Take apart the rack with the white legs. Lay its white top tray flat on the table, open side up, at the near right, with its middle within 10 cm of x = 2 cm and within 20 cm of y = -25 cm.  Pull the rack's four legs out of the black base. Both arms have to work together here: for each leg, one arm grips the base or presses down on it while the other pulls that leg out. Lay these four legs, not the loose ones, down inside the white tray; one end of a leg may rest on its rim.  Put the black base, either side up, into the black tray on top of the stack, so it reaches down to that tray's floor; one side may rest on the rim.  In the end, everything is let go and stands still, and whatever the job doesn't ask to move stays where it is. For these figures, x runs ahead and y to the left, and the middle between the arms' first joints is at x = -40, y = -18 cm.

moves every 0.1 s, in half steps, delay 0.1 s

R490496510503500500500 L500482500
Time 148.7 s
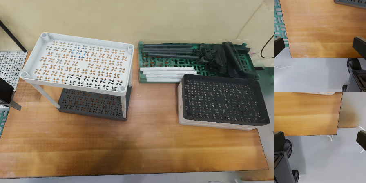C565 R621624276501600497600499500082e631609215 L406619291498600501600502502082e402602226

R482496516504500501500 L497466500
R462490533510500501500 L499426504
R445484550516500501500 L500394506
R436482557518500501500 L503390520506500500500
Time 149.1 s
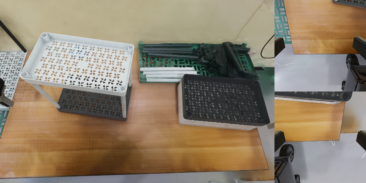C565 R614621283501600506600499500082e627608217 L406603291498600500600502502082e403596234

R433482557520500503500 L506394528508502500500
R431480559520498503500 L516416552514504500500
R434480559518498501500 L526440576521508498500
R434480559520498500500 L535464596525512497493
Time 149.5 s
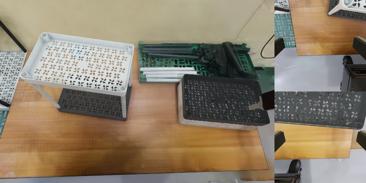C565 R599616297500597523600500501082e618607222 L410585302500599512600500498082e405586246

R434480559520500500500 L541482610531512497493
R435482554518500501500 L539490609533512498495
R437484553517498503500 L539492606530512498500
R455490537510498501500 L526496573520508500500e510498504
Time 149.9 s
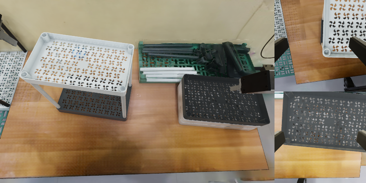C565 R585611311499592539600500502082e611606225 L420581327505593536599499487072e406583249

R473496521506500500500 L515500542511504500500e511500503
R490502510 L506502520
R499504499 L497502503
R503504497 L497504500
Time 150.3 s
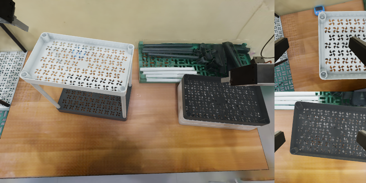C565 R581609314499591542600500502082e608605226 L422580333506591541599500485072e407583250

R503506497 L499504499
R503506497 L497504500
R503506497 L497504500
R503506497
R504504499
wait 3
L499510499493500501494
L500520500486500503494
L500540500472500503487
L500558497460498506488
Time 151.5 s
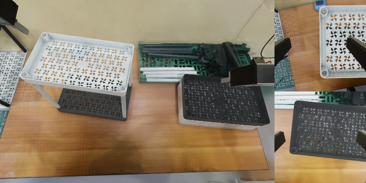C565 R581610314499591542600500502082e608605226 L422586332505596529599500485057e408580252

L499564499456498508485
L500566500455500506488
L500560500462500505490
L501556499470498505492
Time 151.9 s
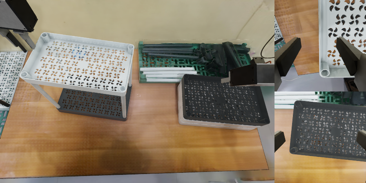C565 R581610314499591542600500502082e608605226 L422601332500600497599500486036e410572258

L500546500486498503500
L500538500
L499528499
L499518499
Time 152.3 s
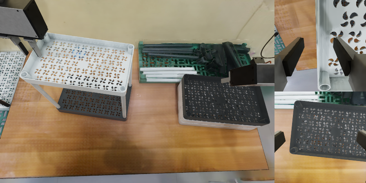C565 R581610314499591542600500502082e608605226 L422609332499600491599500487035e411570259

L499508499497500500466
L499502499497500500466
L500500500500500500493
hold
